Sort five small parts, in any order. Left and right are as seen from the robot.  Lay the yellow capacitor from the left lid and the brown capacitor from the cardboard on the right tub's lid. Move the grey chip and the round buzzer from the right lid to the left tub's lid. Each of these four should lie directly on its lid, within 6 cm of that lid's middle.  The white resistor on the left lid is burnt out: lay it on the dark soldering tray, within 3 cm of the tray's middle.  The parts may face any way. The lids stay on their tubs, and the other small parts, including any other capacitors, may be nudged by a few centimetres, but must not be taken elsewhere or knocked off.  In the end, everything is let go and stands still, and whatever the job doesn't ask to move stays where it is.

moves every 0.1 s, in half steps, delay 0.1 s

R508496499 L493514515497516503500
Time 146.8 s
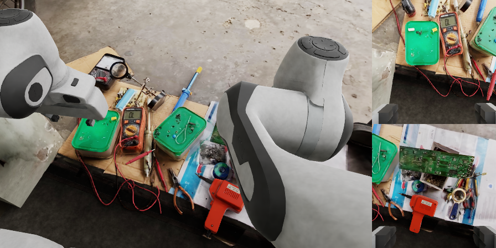C557 R548637324498600500599502483079e530550211 L431638341499600498599500488079e416549229

R518494498 L488528530494530507500
R540486494 L482542545491544510495
R560478491 L478552557490550512495
R582470485 L480556563488552513494
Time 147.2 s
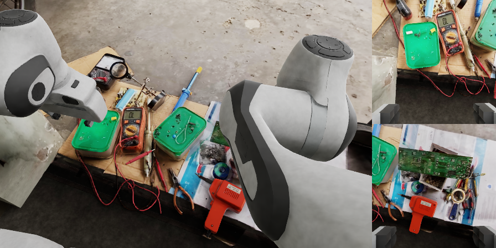C557 R551636324498600501598503482078e529550211 L429641344495600497596504472069e416547235

R593466481 L480556563486552514494
R577472483 L487546552489542510494
R577470483 L486542550488540509494
R579470482496496500500 L486542550490542508494
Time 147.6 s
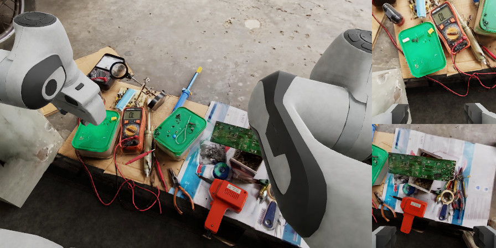C557 R563631323497600502598503482078e529550210 L426648351489599494588507452061e418544247

R572474482496496500500 L486536543490538508494
R579472484494496500500 L485540546491540510494
R586472484493496498500 L484544550491544510494
R572478486493496498500 L486538543493538509494
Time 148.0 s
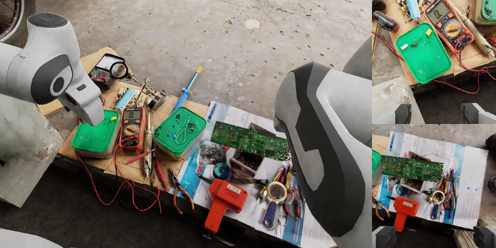C557 R573626320498600503598503482078e529550210 L424652356484598493577508436037e419543257

R572480488493498498500 L486544548491540510494
R571480489492496501500 L483548553489546510494
R562484490492496501500 L481552558488552513494
R554486491492496501500 L478556563488554513496
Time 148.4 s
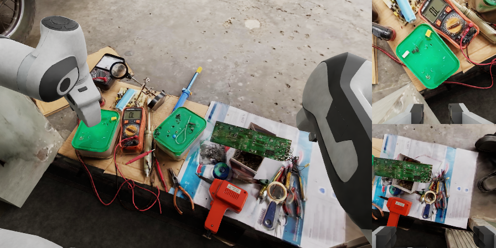C557 R583623319498600503598503482078e530549212 L422657362478597493562509422032e420543266

R536494493492496501500 L479560565488556513494
R523498494491496499500 L479560565488556513496
R513502495493496498500 L477560566488556513500
R511502494493498498500 L477560566488556513500
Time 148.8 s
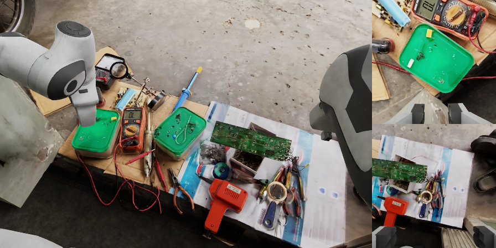C557 R586622319498600502598503482078e530548214 L419664370470595496538508408022e422545277

R509502495494498500500 L475562567486556514500
R509502495494498500500 L476564568486556514500
R509502495494498500500 L477568564488556513500
R508502497 L476570562488556513500
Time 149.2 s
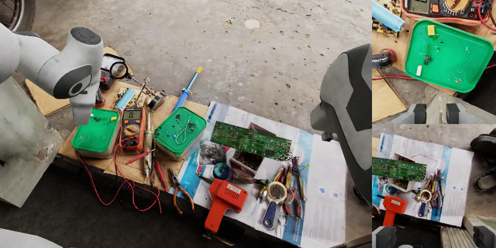C557 R587622318498600501598502483078e530548214 L416671378463593499512504401020e423548288

R506502498 L479572553491542510500
L482566543492528507500
L485560535495518504500
L488544526496512501500
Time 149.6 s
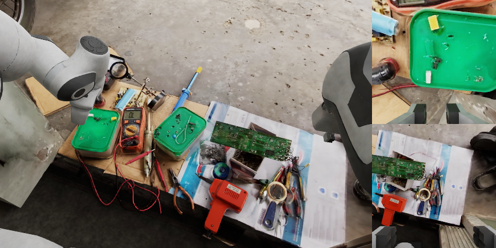C557 R588622318498600499599502483078e531548215 L415680383460592502496501400020e424552297

L489538521498508501500
L491532516498506501500
L490530514499506503500
L491530512
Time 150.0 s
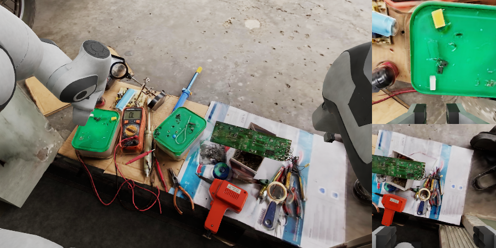C557 R588622318498600499599502483078e531548216 L414684385460592502495500400020e424554302

L493532511
L493532509
L495530508
L495524508
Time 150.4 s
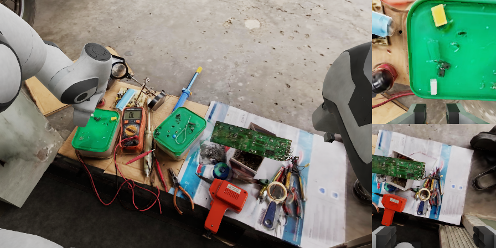C557 R588622318498600499599502483078e531548216 L414686385460592502493499400020e425555303

L495520508
L496514508
L496512508
L496512506
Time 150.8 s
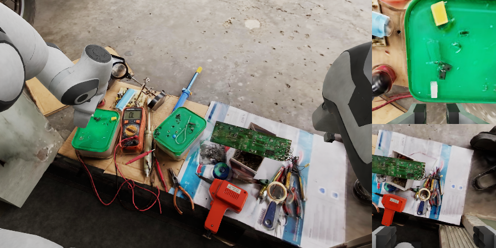C557 R588622318498600499599502483078e531548215 L414687385460592502493499400020e425556305

L496512506
L498512505
L497508503
L499504503
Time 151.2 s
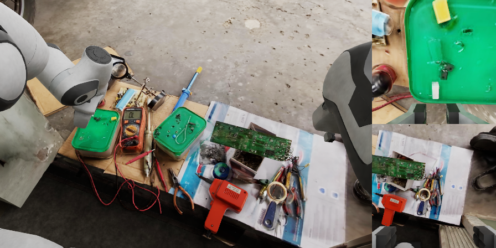C557 R588622318498600499599502483078e531548215 L413689386459591502492499400020e425557306

hold
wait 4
L500508500
L499514503
L500520504
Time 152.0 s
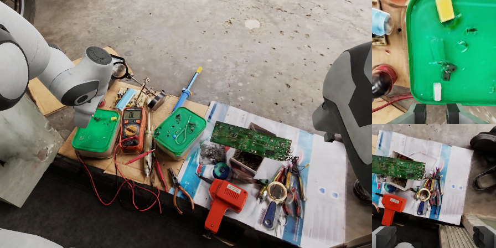C557 R588622318498600499599502483078e531548215 L413689386459591503492500400020e425557307

L500524504
L500524504
L501524504
L500520500
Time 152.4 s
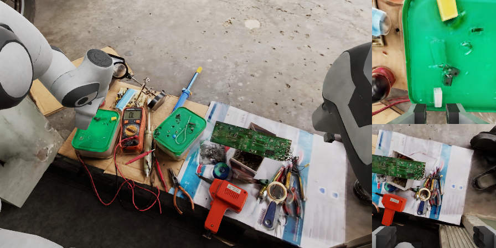C557 R588622318498600499599502483078e531548215 L413692386459591503492500400020e425558308

L500516496
L500510496
L501506497
hold
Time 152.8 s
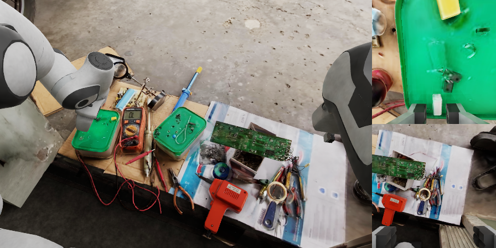C557 R587622318498600499599502483078e531548215 L413694386459591503492499400020e425559309

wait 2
L501502497500498500495
L501502497500498500495
L501502497500498500494
L502500499500500500495
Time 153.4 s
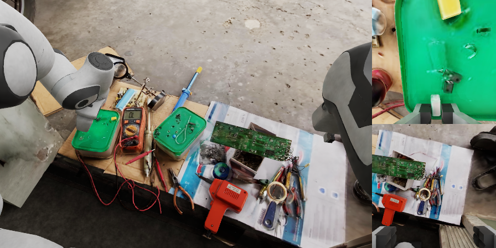C557 R587622318498600499599502483078e531548215 L413694386459591503493500400012e425559309

L502500499500500500495
L502500499500500500495
L502500499499500498495
L502500499499500498495
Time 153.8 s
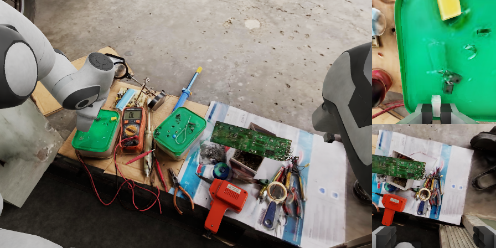C557 R587622318498600499599502483078e531548215 L413694386459591503493500400008e426559310

L499500498499500498507
hold
hold
hold
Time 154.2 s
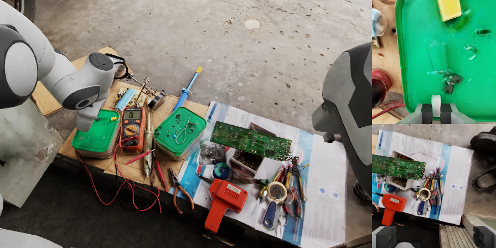C557 R587622318498600499599502483078e531548215 L413694386459591503493500400008e426559309

L499478498
L499458498
L503414497
L506374493
L530374478501496497500
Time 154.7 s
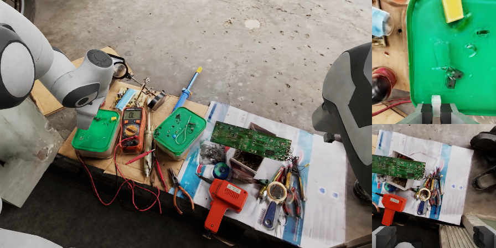C557 R587622318498600499599502483078e531548215 L413689388460592503494501400008e425557306

L555390463505490492500
L569418449505488490500
L578450439506484487500
L584472437507480489500
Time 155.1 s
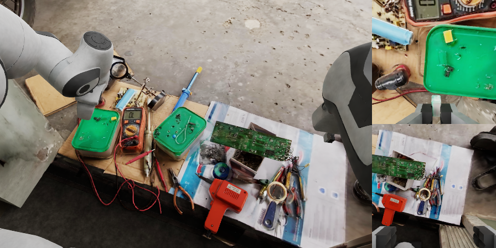C557 R587622318498600499599502483078e531548215 L422675386465593506498506400008e425551296

L590484437509478488500
L568488452505484492500
L567488456507484491500
L570488457510482488500
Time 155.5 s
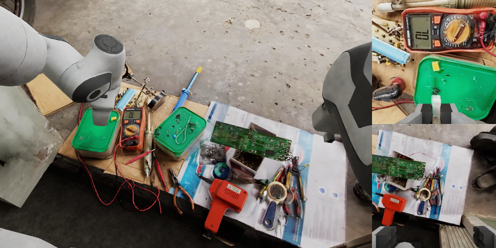C557 R587622318498600499599502483078e531548215 L434675380469595507507510401008e427549291

L581488453512480485500
L564488459509484488500
L567488456509484488500
L571488457510482488500
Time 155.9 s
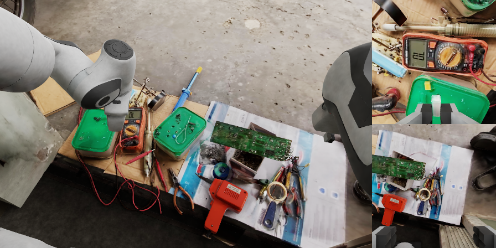C557 R587622318498600499599502483078e531548215 L443675376473596509514513402008e428548289

L583488453512480487500
L564488459509484490500
L566488459511484490500
L570486459510482488500
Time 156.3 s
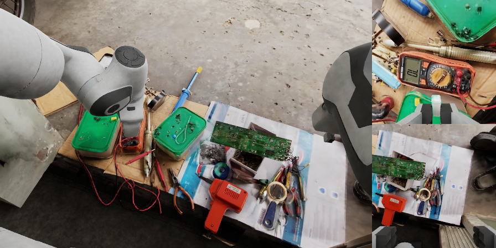C557 R587622318498600499599502483078e531548215 L455675371478597513524518404008e430547286

L579488454512480485500
L560488461509484488500
L564488459509484490500
L568488458510482488500
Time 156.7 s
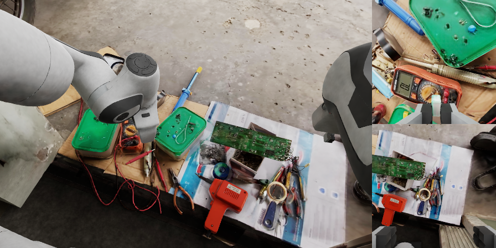C557 R587622318498600499599502483078e531548215 L466675367483597516532521408008e431547285

L580488456512480487500
L561488463509484490500
L563490462509484490500
L565490463511484490500
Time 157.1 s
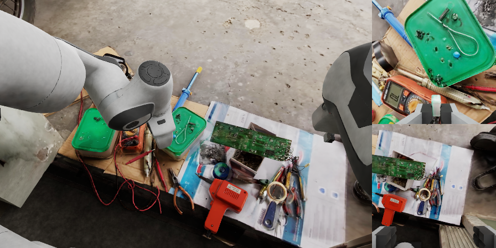C557 R587622318498600499599502483078e531548215 L477675362488597519541523412008e433547284

L577490459515482488500
L558492466512488491500
L562494465512486491500
L564494466512484491500
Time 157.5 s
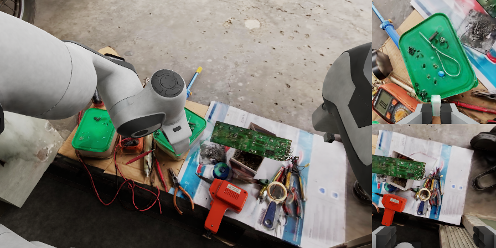C557 R587622318498600499599502483078e531548215 L488674358492597524550524417008e435547282

L576496464513482489500
L560498472510488492500
L567498473512486491500
L573498478512484491500
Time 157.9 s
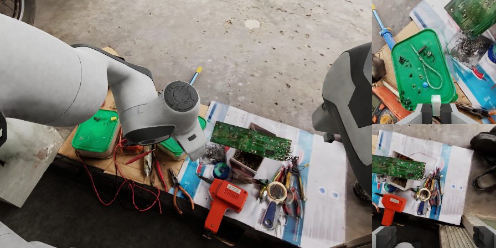C557 R587622318498600499599502483078e531548215 L497673352495596528557526422008e437547282

L587500477515482488500
L570500483510488492500
L575508483512486491500
L577514484513482489500
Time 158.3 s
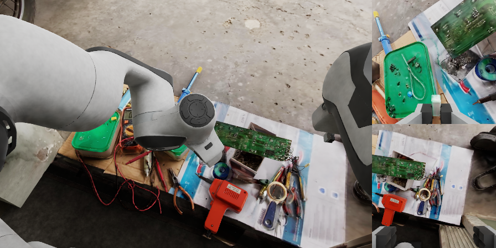C557 R587622318498600499599502483078e531548215 L508673348498595533564526428008e440548282

L584518484517480487500
L573544495512484491500
L557570509507490495500
L541588523504494499500
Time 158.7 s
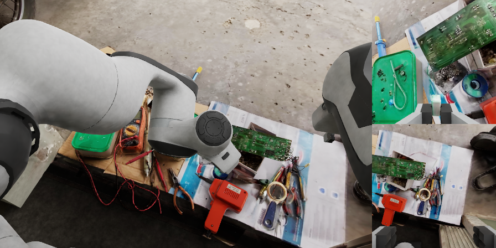C557 R587622318498600499599502483078e531548215 L517677344501593538571526435008e446551286

L528600535
L523602539
L520596537
L519566529
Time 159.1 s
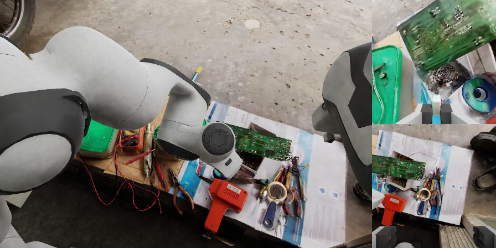C557 R587622318498600499599502483078e531548215 L519691347500593537572526436008e453558294

L520554527
L520542525
L519538523506502498500
L516530520
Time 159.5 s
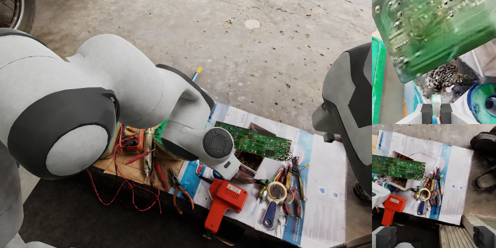C557 R587622318498600499599502483078e531548215 L519699349500593537572526436008e458564300

L515528518
L515524518
L515520518
L513518517
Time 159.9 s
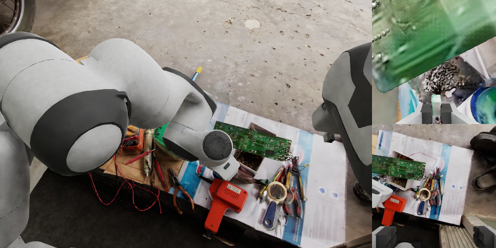C557 R587622318498600499599502483078e531548215 L520703350500593537572526436008e460566302

L513518517
L512518515
L512516515
L513512512
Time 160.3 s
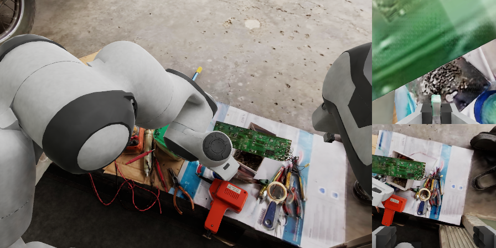C557 R587622318498600499599502483078e531548215 L520706351500593537572526436008e462568303

L512508510
L512504510
L512502509
L510500509
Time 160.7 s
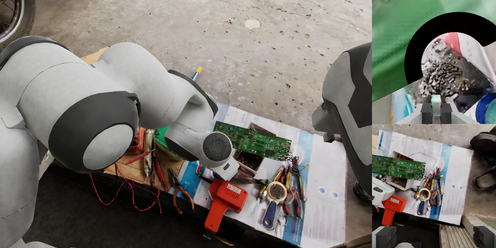C557 R587622318498600499599502483078e531548215 L520707352500593537572526436008e463569304

L510500509
L509500507
L507500506
L503500503
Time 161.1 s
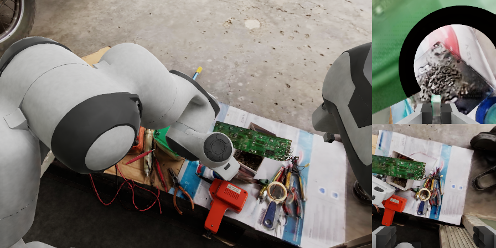C557 R587622318498600499599502483078e531548215 L521707352501592539572526436008e463570304

hold
hold
hold
hold
L498498501501500502514
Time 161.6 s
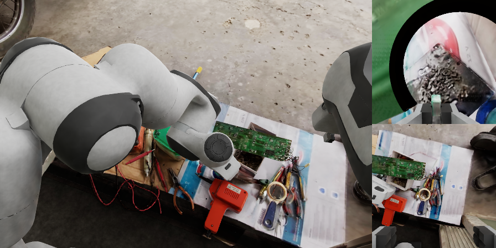C557 R587622318498600499599502483078e531548215 L522707353501592539572526436008e463570304

L498498501501500502508
hold
hold
hold
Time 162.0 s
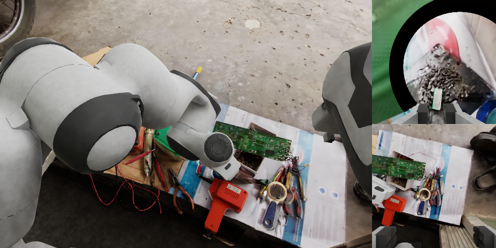C557 R587622318498600499599502483078e531548215 L522707353501592539572526436013e463570304

hold
hold
hold
L500476494
L500454487
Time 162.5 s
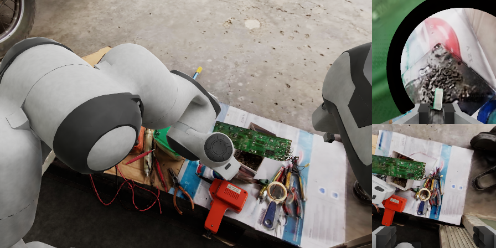C557 R587622318498600499599502483078e531548215 L521707353500592539572527436013e463569303

L496410478
L488370468
L473368478497510503500
L458378490494520507500
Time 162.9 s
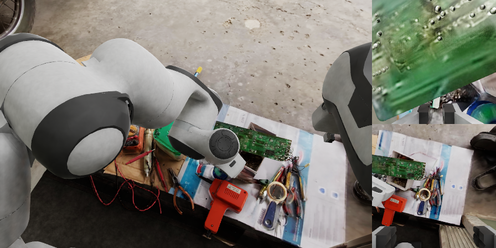C557 R587622318498600499599502483078e531548215 L524695352501592540572527436013e459564299

L451416499491532510511
L450450503488542513511
L457476505486548514507
L467486504483552513500
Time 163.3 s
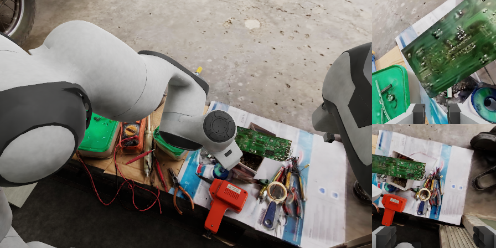C557 R587622318498600499599502483078e531548215 L519684354502593537557530423022e450557295

L473490508482554509500
L476490511484556508500
L475490518486556507500
L475492520486556507500
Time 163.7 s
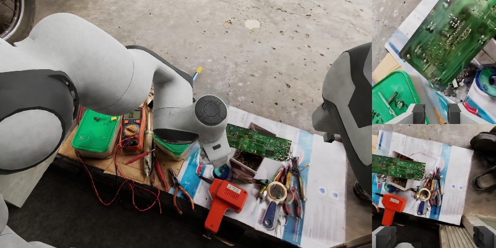C557 R587622318498600499599502483078e531548215 L516683357504595529532527409022e446556298

L476496522485556506500
L477500523486556507500
L474504529484556508500
L474506533484556510500
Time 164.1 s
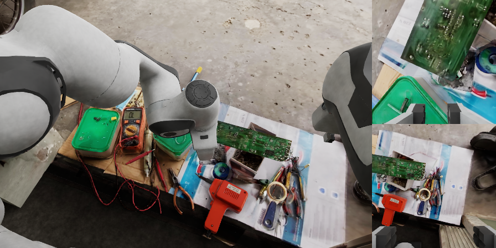C557 R587622318498600499599502483078e531548215 L513682361506597522505522403022e442556300

L477508536484556510500
L481508541484556510500
L486512537484554508500
L490514536484552508500
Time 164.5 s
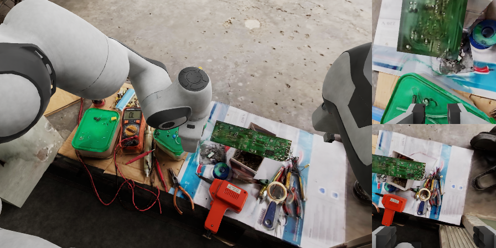C557 R587622318498600499599502483078e531548215 L508683366504599515476516404022e438558304

L496512525488536502500
L499514522491522499500
L500516517493510498500
L499516515495506498500
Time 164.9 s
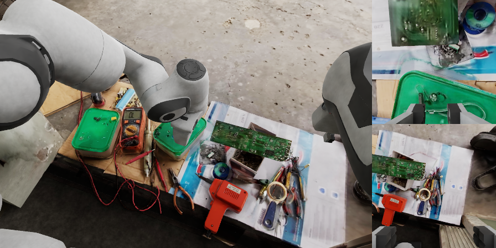C557 R587622318498600499599502483078e531548215 L507684370503599511462512408022e436560308

L497516516495504498500
L497514514
L497516514
L498518511
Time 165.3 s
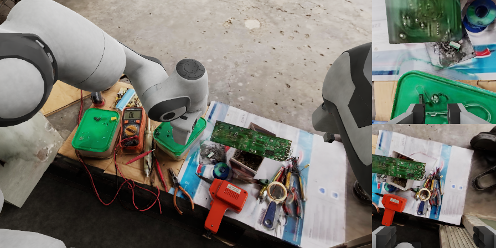C557 R587622318498600499599502483078e531548215 L506686370503599510462511408022e435561310

L500520511
L499516509
L502512510
L502506510
